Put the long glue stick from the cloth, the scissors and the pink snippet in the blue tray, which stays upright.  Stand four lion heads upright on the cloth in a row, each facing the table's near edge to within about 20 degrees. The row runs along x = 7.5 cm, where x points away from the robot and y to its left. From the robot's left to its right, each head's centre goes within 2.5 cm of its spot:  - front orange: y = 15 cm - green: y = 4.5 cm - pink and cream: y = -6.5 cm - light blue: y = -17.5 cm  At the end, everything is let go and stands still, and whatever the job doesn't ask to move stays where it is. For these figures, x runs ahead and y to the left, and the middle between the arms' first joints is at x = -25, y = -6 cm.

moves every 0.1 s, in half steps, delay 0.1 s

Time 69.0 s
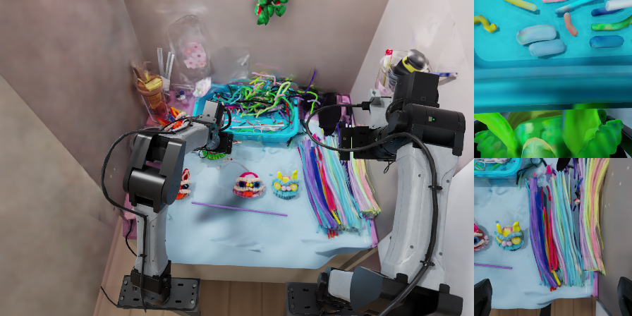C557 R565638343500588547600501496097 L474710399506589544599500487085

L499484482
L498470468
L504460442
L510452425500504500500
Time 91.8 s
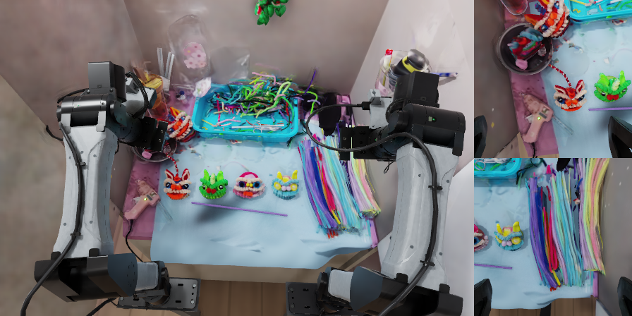C557 R565638343501588547600501496097 L438640358502587549598508482093

L490490473497486490505
L488488475499486492500
L490488475499486492500
L492486475500486494500
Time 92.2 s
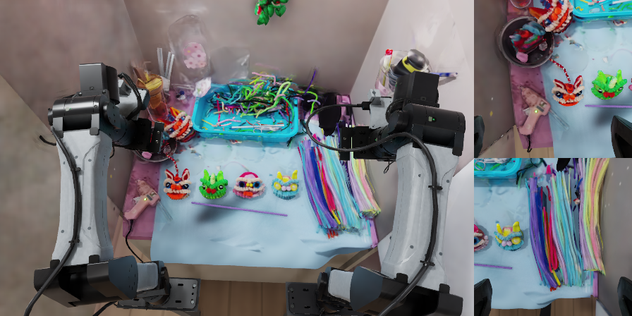C557 R565638343501588547600501496097 L436639355503587549599504487098

L492486477500488494500
L490490479500488494500
L493494483500490496500
L495496486500492496500
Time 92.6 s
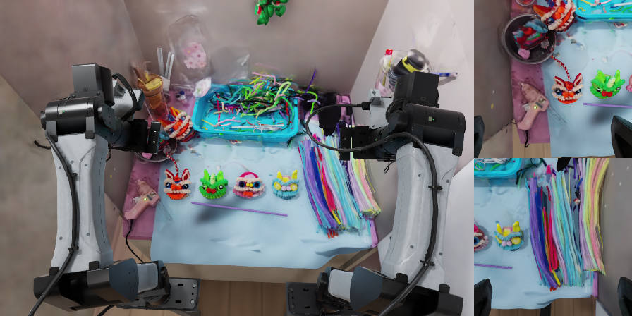C557 R565638343501588547600501496097 L435637352502587549600502492098

L497498490
L497498492
L497498492
L497498492
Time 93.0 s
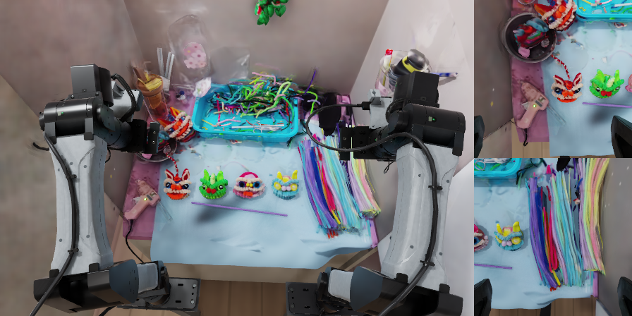C557 R565638343501588547600501496097 L435637352502587549600502493098

L498498494
L498498496
hold
hold
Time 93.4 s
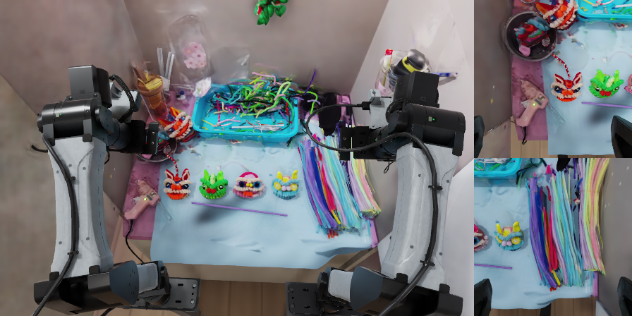C557 R565638343501588547600501496097 L435637351502587549600501495098

hold
hold
hold
hold
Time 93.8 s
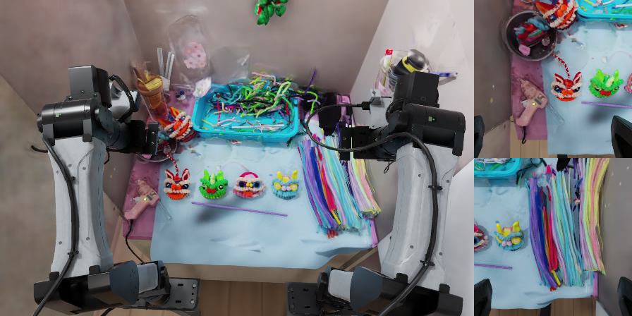C557 R565638343501588547600501496097 L435637351502587549600501495098

hold
hold
hold
hold
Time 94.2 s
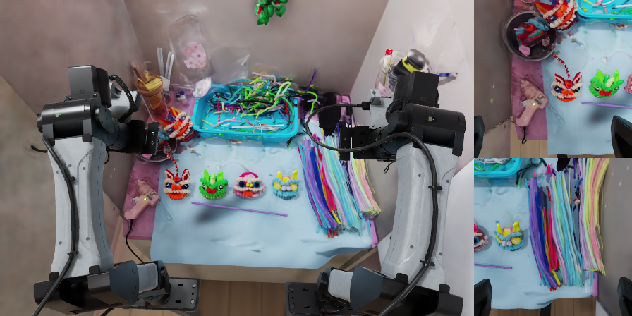C557 R565638343501588547600501496097 L435636351502587549600501495098

hold
hold
hold
hold
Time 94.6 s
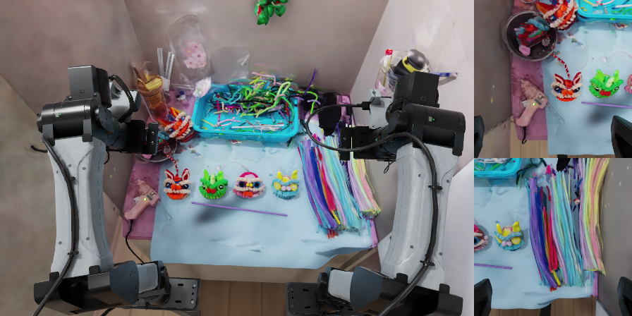C557 R565638343501588547600501496097 L435636351502587549600501495098

done
